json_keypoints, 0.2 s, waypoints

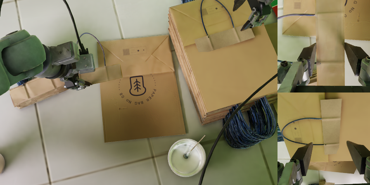R 565 -270 263, -4 17 -98, -97 -25 -1, 56. L 471 127 127, 12 -36 -92, -99 -15 -7, 44. Camera 121 1 1194, 27 -1 -96, -4 -100 0
{"right": {"points": [568.9, -291.1, 380.9, 601.5, -261.0, 263.1, 527.5, -280.0, 262.5]}, "left": {"points": [456.0, 170.8, 238.1, 439.6, 122.3, 125.0, 502.3, 131.8, 129.7]}}

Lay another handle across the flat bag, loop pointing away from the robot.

{"right": {"points": [569.5, -291.8, 380.0, 601.8, -261.6, 262.0, 527.3, -280.6, 261.8]}, "left": {"points": [485.3, 60.6, 168.1, 467.4, 13.4, 55.4, 525.8, 18.6, 59.2]}}
